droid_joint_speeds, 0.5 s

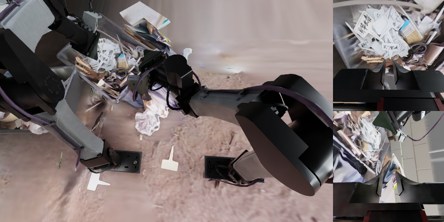R joints 43 102 44 51 -13 -74, 364 111 153, 56 82 -12, 32 -8 94, 39. L joints 18 118 101 -57 11 46, 422 358 91, 33 -9 -94, -48 -87 -8, 23. Camera 40 -7 573, 29 7 -95, 6 -100 -5

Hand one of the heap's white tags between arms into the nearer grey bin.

[-0.01, 0.52, 0.61, -0.14, -0.54, -0.56, 0.65, 0.00, 0.00, 0.00, 0.00, 0.00, 0.00, 0.75]
